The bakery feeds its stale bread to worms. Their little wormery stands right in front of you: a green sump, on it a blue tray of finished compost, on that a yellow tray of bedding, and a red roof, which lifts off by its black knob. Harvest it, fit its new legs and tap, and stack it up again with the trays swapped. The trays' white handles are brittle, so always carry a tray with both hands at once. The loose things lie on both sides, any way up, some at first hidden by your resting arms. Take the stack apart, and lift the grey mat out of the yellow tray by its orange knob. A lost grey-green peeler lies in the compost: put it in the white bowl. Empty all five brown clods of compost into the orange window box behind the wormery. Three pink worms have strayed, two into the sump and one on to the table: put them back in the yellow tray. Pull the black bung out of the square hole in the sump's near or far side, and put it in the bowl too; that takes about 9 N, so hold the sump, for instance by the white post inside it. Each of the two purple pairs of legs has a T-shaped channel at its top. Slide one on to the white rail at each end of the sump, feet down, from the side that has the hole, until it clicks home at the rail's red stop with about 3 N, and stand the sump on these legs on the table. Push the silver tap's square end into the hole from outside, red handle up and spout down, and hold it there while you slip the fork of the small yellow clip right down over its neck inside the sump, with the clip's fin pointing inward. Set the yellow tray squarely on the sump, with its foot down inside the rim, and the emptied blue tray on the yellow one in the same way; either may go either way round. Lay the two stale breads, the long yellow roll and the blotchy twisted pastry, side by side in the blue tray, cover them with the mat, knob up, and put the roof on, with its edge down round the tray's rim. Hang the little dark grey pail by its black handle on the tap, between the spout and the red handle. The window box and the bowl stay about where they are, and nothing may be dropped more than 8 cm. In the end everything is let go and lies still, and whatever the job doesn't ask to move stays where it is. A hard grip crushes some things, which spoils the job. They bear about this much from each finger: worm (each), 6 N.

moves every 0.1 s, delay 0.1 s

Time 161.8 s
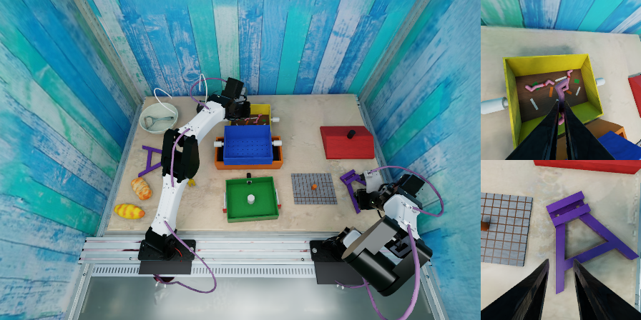C561 R615702325495587549600501509032 L510690416539577551592468478008

L515527506501502496500
L515523505501502496500
L514522505501502496500
L514520504501502496500
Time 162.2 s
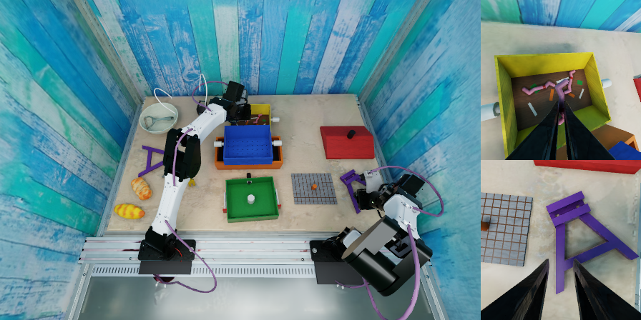C561 R615702325495587549600501509032 L510694417539577551592468478008

L514521504501502496500
L514520503501502496500
L514521503500502496500
L514522502500502496500
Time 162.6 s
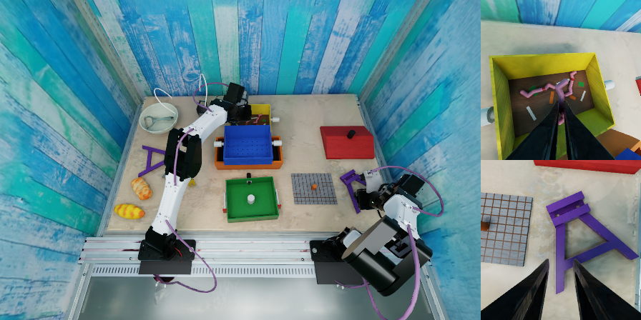C561 R615702325495587549600501509032 L511696418539576552592468477008

L513521502500502496500
L513517502500502496500
L513514501500502496500
L513513500500502496500
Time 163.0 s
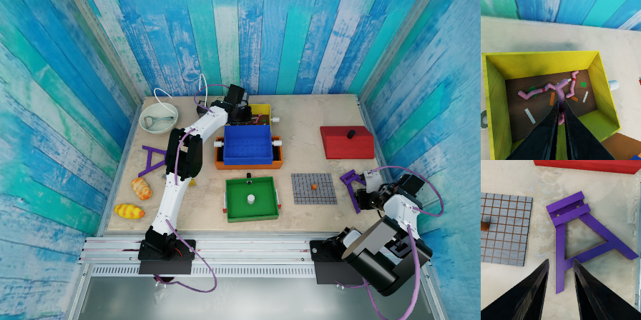C561 R615702325495587549600501509032 L511698419539576551592468478008

L513512501500502496500
L512511501500502496500
L510511501500501497500
L507506500
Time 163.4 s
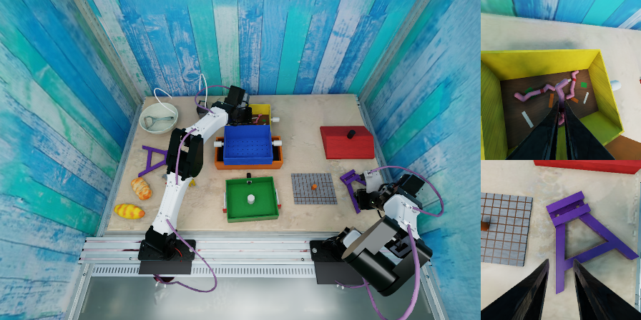C561 R615702325495587549600501509032 L512701419541576551591466477008

L506501500
L504499499
L502499499
hold
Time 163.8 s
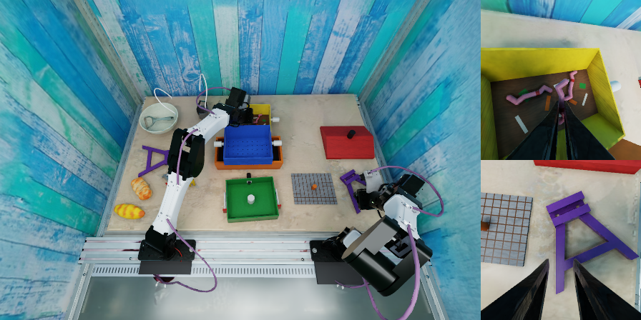C561 R615702325495587549600501509032 L514701419542575551591465476007

hold
hold
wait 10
L499499500500500500517
L499498500500500500517
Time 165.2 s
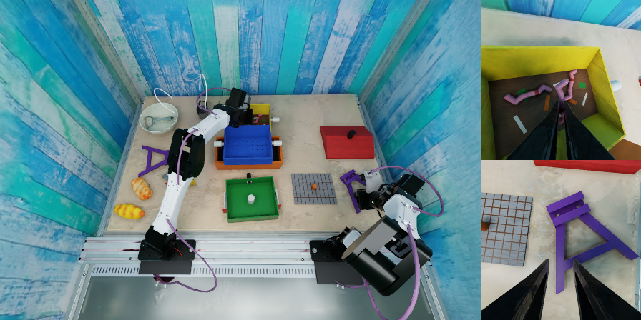C561 R615702325495587549600501509032 L514702419542575551591465476014

L499498500500500500510
hold
hold
hold
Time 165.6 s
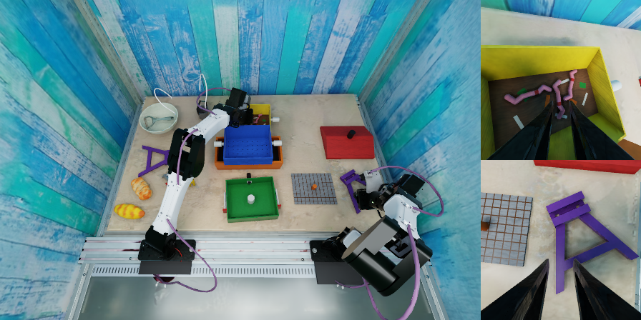C561 R615702325495587549600501509032 L514702419542575551591465476024

R498510506 L499493499
R497519511 L499489497
R497520512 L499489497
R500520510 L498482496
R505515510500503498500 L496476495
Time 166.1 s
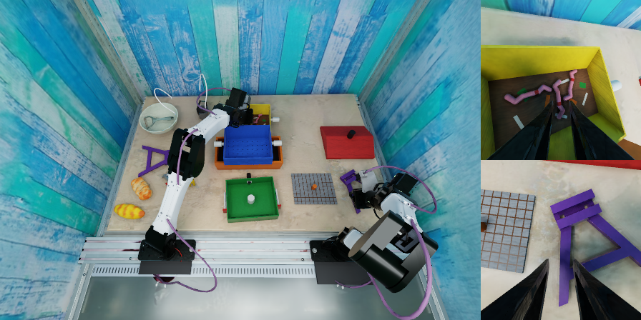C561 R613707328492587549599503512032 L514702419542575551591465476024

R505515510500503497500 L495472494
R503512506500503498500 L497470495
R503509504500503498500 L498468496
R504507503500503498500 L498470496
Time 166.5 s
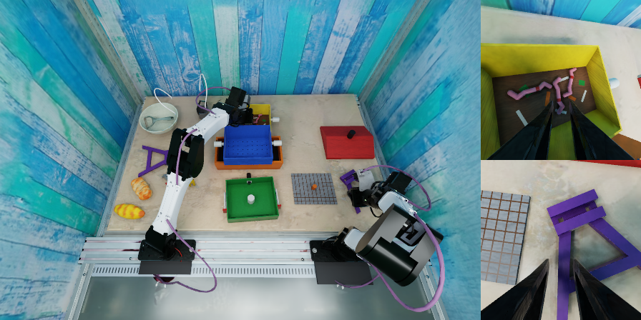C561 R614709330494587550599501511032 L513699418542576550591465477024

R503507502 L497473496
R501508500 L497473496
R500509499 L497471496
R500509499 L498469496
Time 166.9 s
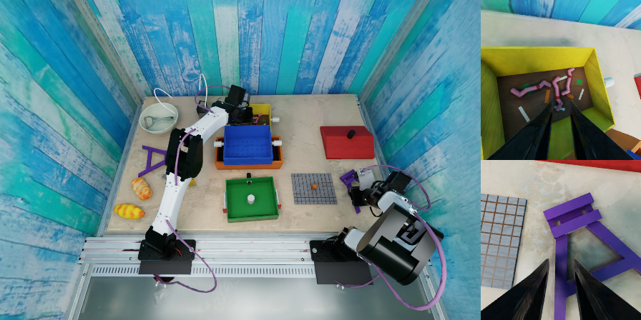C561 R614710331495586551599500511032 L513698417542577549591465477024

R500508499 L499470497
R501507499 L499473498503501499500
R501506499 L499476499
R500507499 L500477499
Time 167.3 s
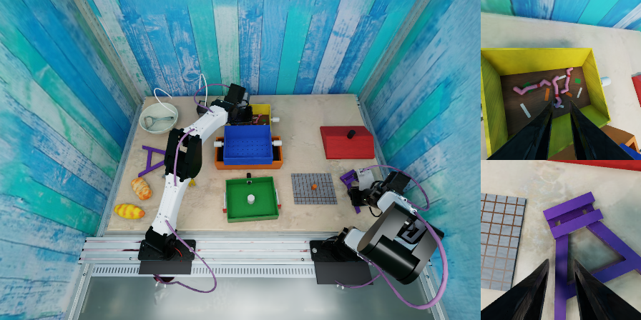C561 R614710331495586551599500511032 L512696416542577549591465477024

R500506499 L500478499
R500505498 L500478499
R501503499 L500479500
R501502499 L501484501
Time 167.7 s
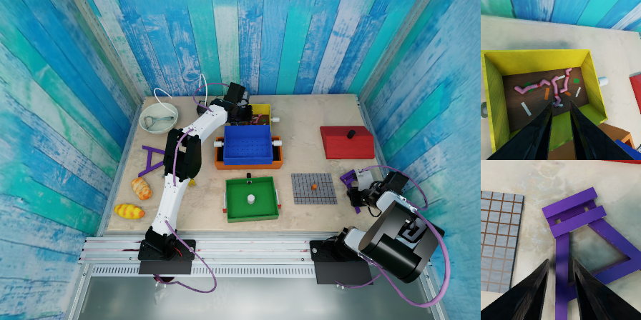C561 R614712331496587549600500509032 L512692416542576550591465477024

L501492501
L501498501
hold
R499500500499499501468
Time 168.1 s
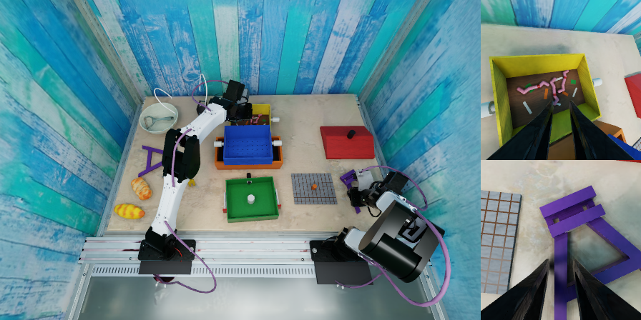C561 R614712331496587549600500509032 L512690416542575551591465476024

R499500500499499501468
R499500500499499500485
R500500500499499500485 L500502501
R500500500499499500485 L500502500
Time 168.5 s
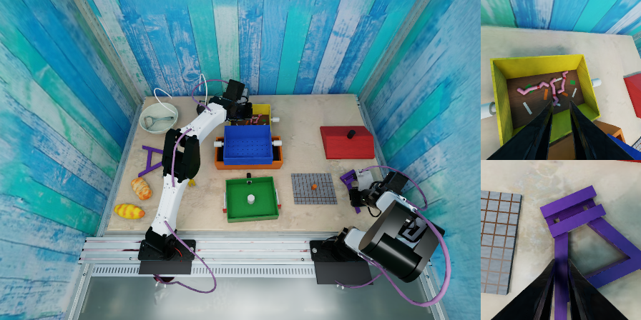C561 R614712331496587549600500509016 L512690416543575551590465475024

L500502500
L500503500
L500503500
L500503500
L500503500
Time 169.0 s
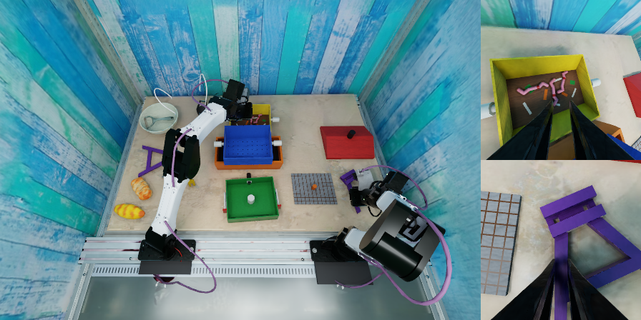C561 R614712331496587549600500509016 L512689416543575551590465475024

L500503500
L500503500
L500503500
L500503500
L500502500
L500503500
L500503500
L500502500
L500502500
L500502500
L500502500
L500502500
L500502500
L500502500
L500502500
hold
L500502500
hold
L500502500
hold
R500497499 L500488497502502497540
R500494499 L500475494504503494540
R500482499 L501453490507506490525
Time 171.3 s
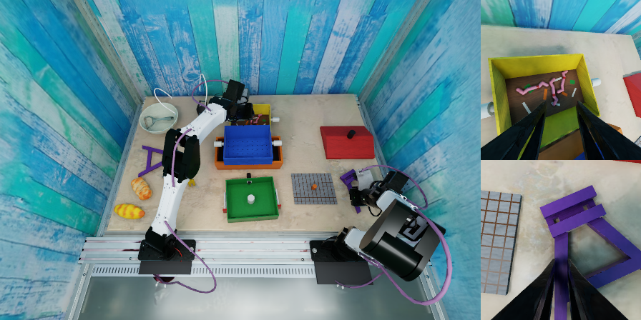C561 R614712331495587548600500510016 L513692414543576549590464475063

R500470500 L501423491513508486505
R501473502 L501421498515507487500
R495474504501502503490 L501421499516507487500
R486479502498504508490 L501433496514507488500
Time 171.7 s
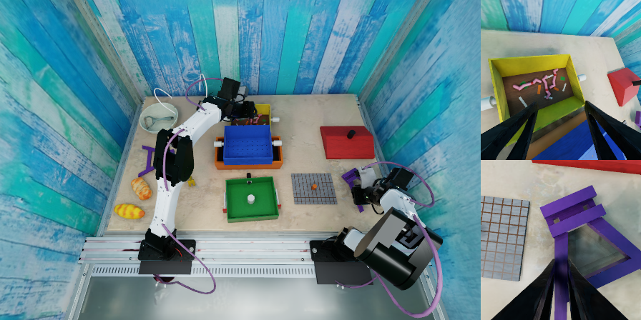C561 R614705330495588547600501510016 L513676412554567551584457467067

R479478502496506511490 L501443490511508488500
R473469503494510514490 L501437480512509486500
R467464502491513518490 L500426472515510484500
R467465500490514519490 L501430463516510484500
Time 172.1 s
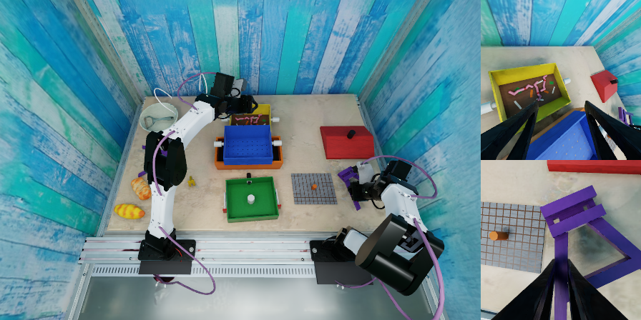C561 R606698331486591540599512508016 L513667406564559550577451459067

R469469497490514519490 L503436460517509483500
R470474495490514519490 L504450460516508484500
R468474496490513519490 L506463460514508485500
R467473498491513519490 L507468459514508484500
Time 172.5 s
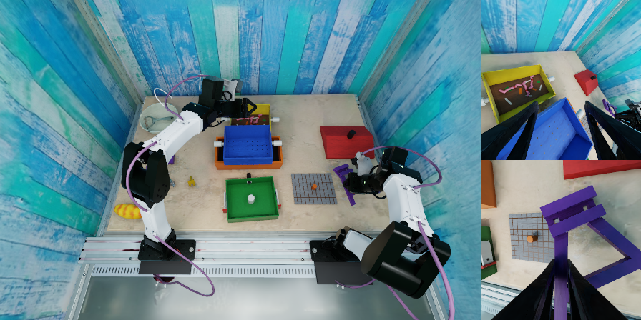C561 R598689330478592532597525497016 L511657393574545550567447449067

R467473500491512520490 L508469457514508484500
R467473500490513521490 L509467455515508483500
R467473500490513521490 L509464455516508483500
R466473500490512521490 L508465456516508483500
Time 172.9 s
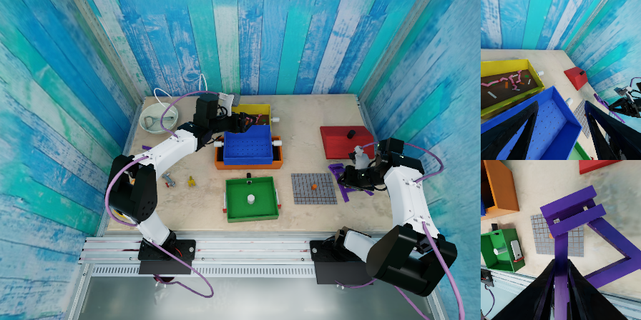C561 R591683330469591526593535488016 L512658380580536547559444442067

R466472500490512521490 L507466456516508483500
R466472500490512521490 L506468455515507483500
R466472500489512521490 L505469454515507483500
R465471500489512521490 L505469453515507483500
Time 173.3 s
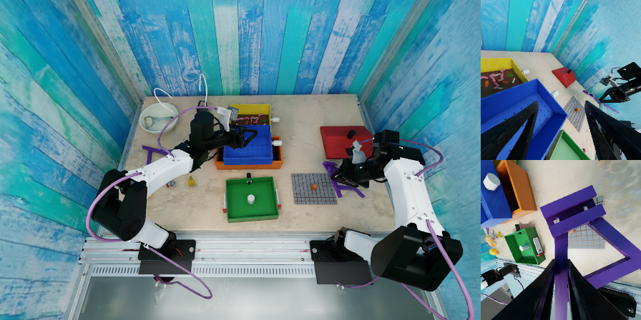C561 R582675330456588520585548477016 L513657364588521543547443433067

R465471500489512521490 L504469454515507483500
R465471500489512521490 L503470454515507483500
R465470500488512521490 L503470453514507483500
R465469500488512522490 L502471452514507482500
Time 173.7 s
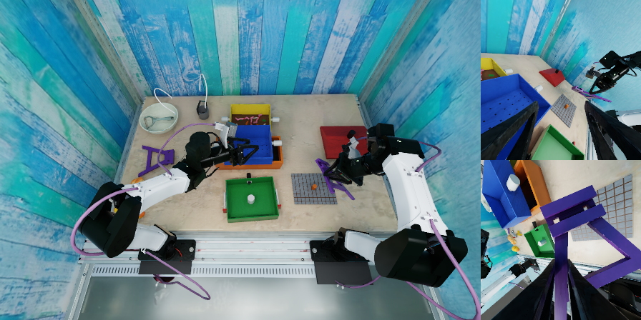C561 R573667330446583516575556466016 L515656349592507538535444425067

R466469501488511522490 L501471455514506483500
R464466500487512523490 L501472461513505483500
R461463501486512524490 L502472466512504484500
R467468501488511521490 L501473476510502486500
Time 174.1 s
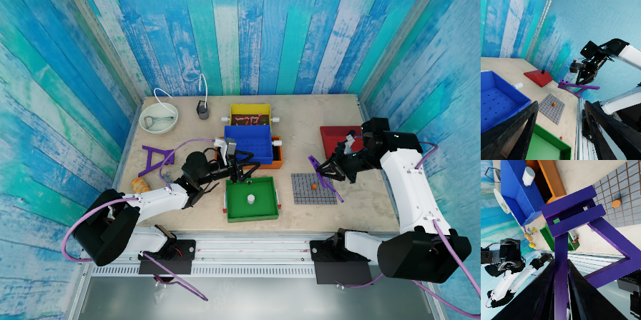C561 R564660329435575513563563454016 L517655335596494528521448418067

R466466501487511522490 L504474488508499489500
R464464501486512523490 L506476498506497491500
R468466502489510521490 L506481501504496493500
R467462504489510522490 L507484505502496495500
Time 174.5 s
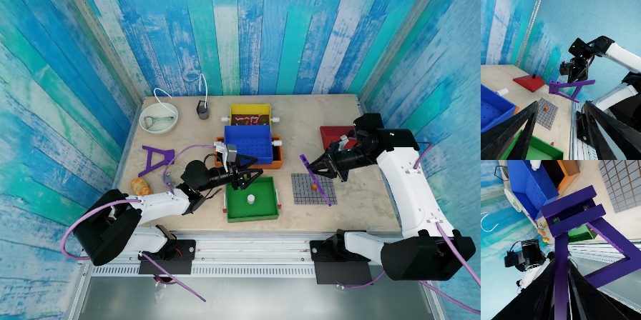C561 R555654327426567509550563440016 L519651330596487525516451414067

R466458507491511524490 L507485508502496496500
R469459507494509522490 L507484509502496496500
R469457506495509522490 L505485509502496496500
R471459506495509521490 L503486508502496496500
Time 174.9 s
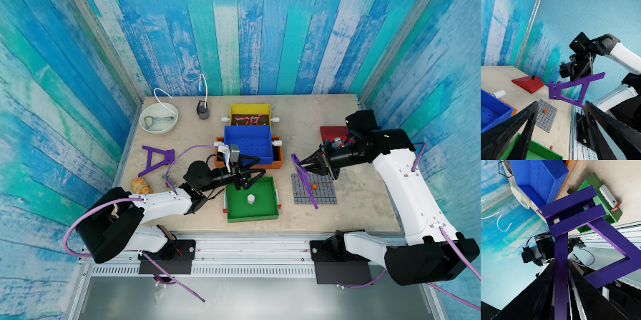C561 R547647328418557509535562429016 L521651330596486525516451414067

R471460506495508521490 L501487507502497496500
R477466506496506518490 L501486506502497496500
R480472506496505517490 L501485506502497496500
R483476505497504515490 L501485506502497496500
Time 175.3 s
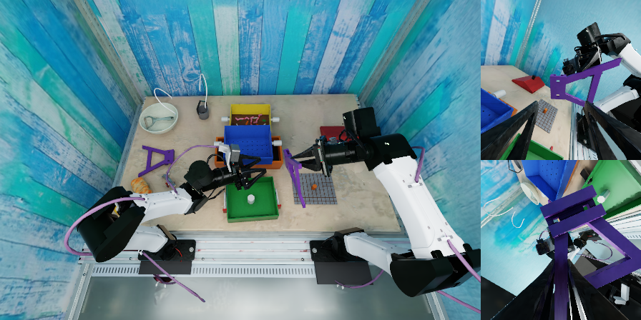C561 R541640328413548513522561424016 L521651331596487526516451415067

R484477503498503514490 L501487505502497496500
R486476502500502513490 L500491503501498497500
R487477502501501512490 L500496502
R487479502501501512490
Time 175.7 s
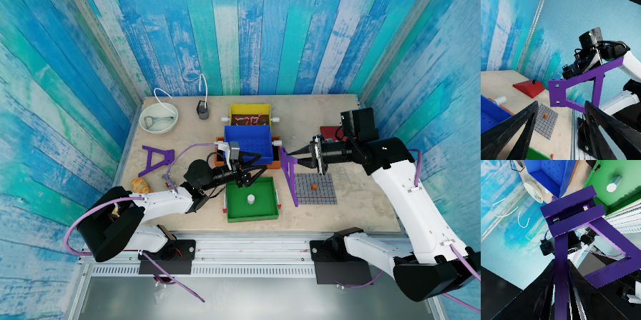C561 R537637329411543515515558420016 L521648332594483528517452414067

R488479502501501511490
R489479501501501511490
R491481502503500510490
R494484501503499508490
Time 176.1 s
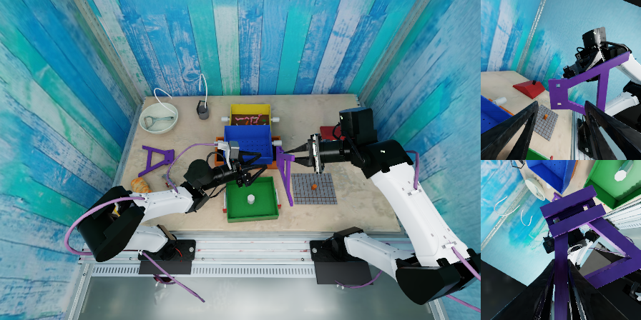C561 R535635329410540516511556418016 L521647332594483528517452414067

R495486501504499507490
R496486501504498507490
R496487501505498507490
R496487500505498506490
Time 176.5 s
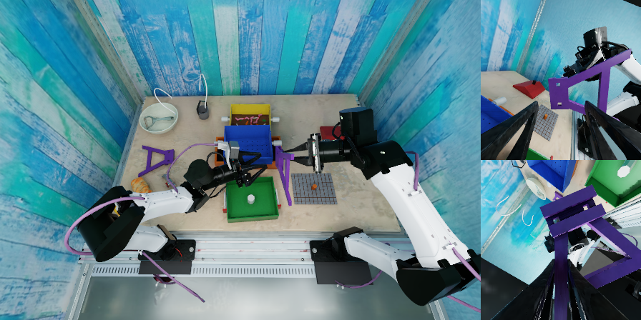C561 R535635329409539516510556418016 L521647332594483528517451414067

R496488500505498506490
R497489500505498505490
R498492501504499503490
R499496502
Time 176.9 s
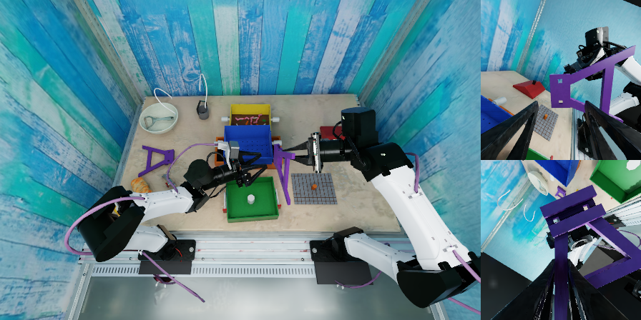C561 R534632329407534516508559420016 L521647332594483528517451414067

R499498502
hold
hold
hold
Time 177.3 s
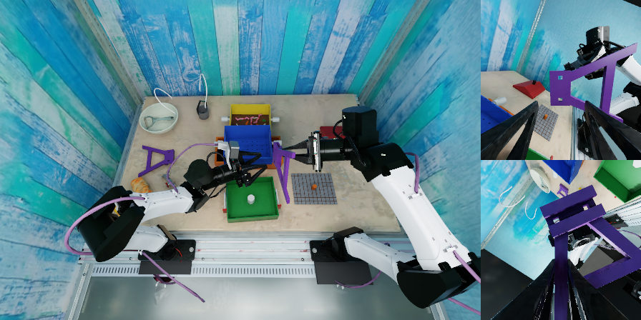C561 R534631329407533516508560420016 L521647332594483528517451414067

hold
L509499503
L516498505
L520497506
L516499505
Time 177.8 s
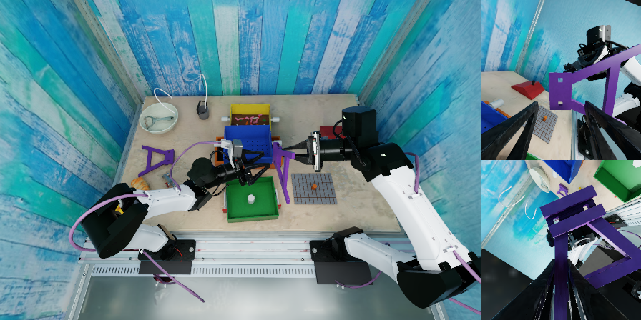C561 R534631329407533516508560420016 L525647333595482527515451414067

L512500506
L510501506
L510501506
L509501505
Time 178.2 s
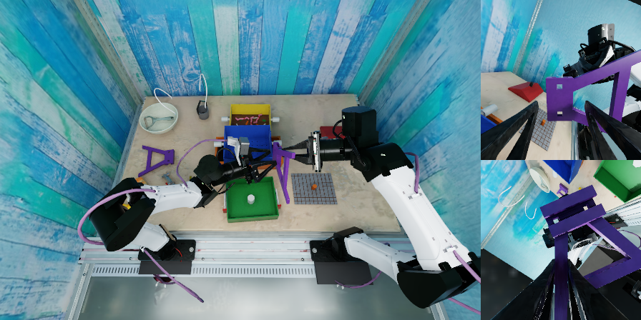C561 R534631329407533516508560420016 L529646335595482527515451414067

L508502504
L508502504
L508503504
L506504503
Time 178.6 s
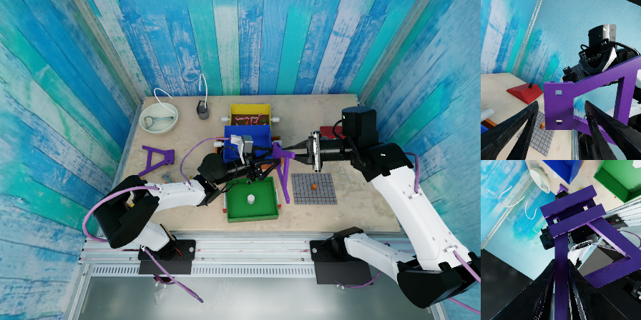C561 R534632329407533516508560420016 L531645336594481527515452414067

L503505503
L502506502
L502506502
L502506502
L502507502
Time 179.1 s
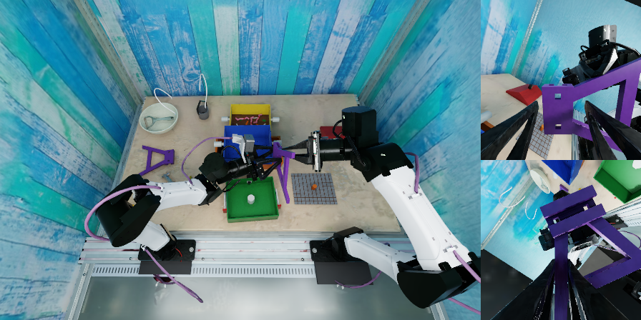C561 R534632329407533516508560420016 L532644336594481527515451414067

L501507501
L501506501
L500504501
L500503500
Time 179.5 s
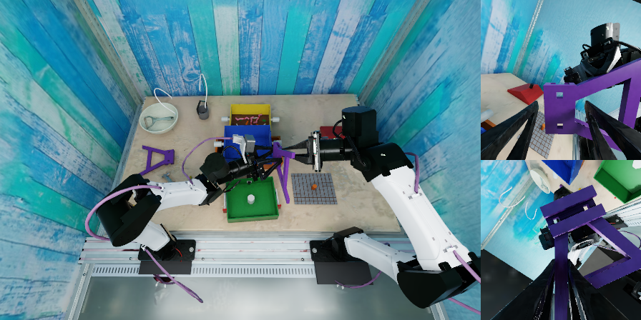C561 R534632329407533516508560420016 L532646336594482528516451414067

hold
hold
hold
L500499499500500499460
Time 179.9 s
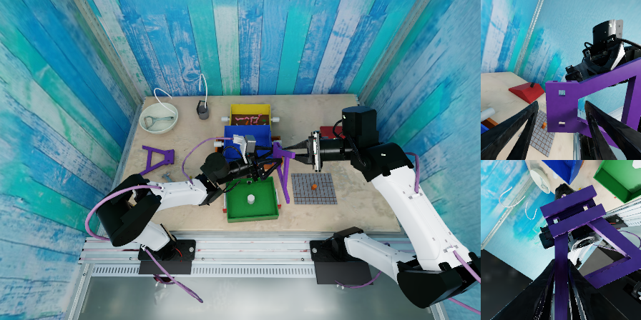C561 R534631329407533516508560420016 L532646336594483528517451414067

L500499499500500499460
L500500500500500500460
L500500499500500500462
L500500499500500500462
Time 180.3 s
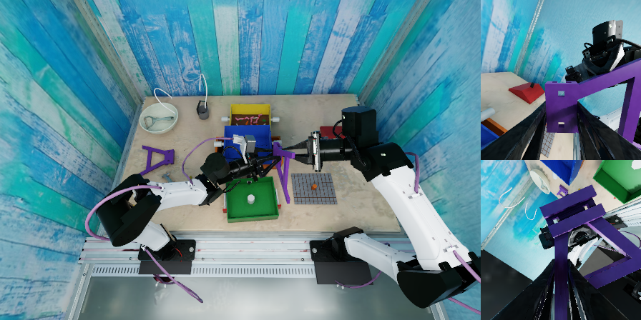C561 R534632329407534516508560420016 L532646336594483529517451414039

L500500499500500500462
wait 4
R500500500500500501517
R500500500500500501517
R500500500500500501514
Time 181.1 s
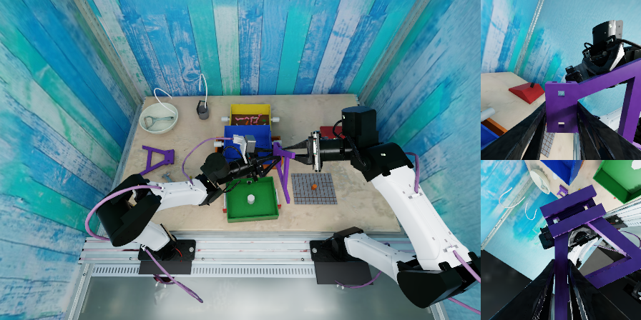C561 R534632329407534516508560420031 L533646336594483528517451414039

L498499501
L497499502
L498499502
R505499499 L498499502
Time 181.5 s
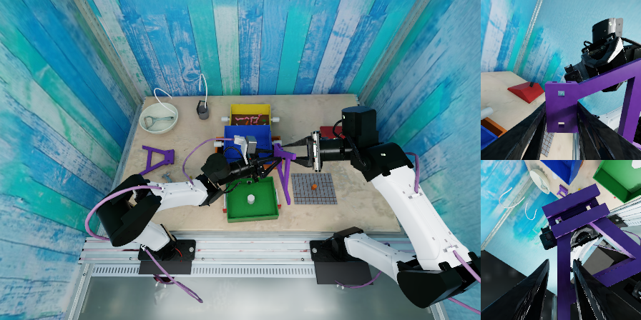C561 R534631329407533516508560420031 L533646336595483528517451414039

R510498498 L499499501
R524494496 L492495498506501504490
R536490493 L485491496511501510490
R532490490 L484489495511501510490
